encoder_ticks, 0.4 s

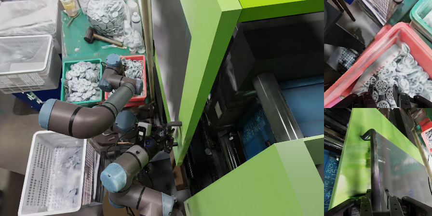R joints 151 -118 121 -155 -108 11, 184 123 494, 68 58 -45, -64 77 0, 29. L joints 154 -113 149 -127 -90 27, -4 594 72, 2 2 -100, -61 79 0, 42. Camera 103 -173 1318, 8 43 -90, 98 -18 0
3765,711,3424,289,815,2168,29,3801,757,3741,608,1021,2355,42

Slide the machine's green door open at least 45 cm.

3743,929,3310,126,1067,2038,29,3802,757,3741,608,1021,2355,41
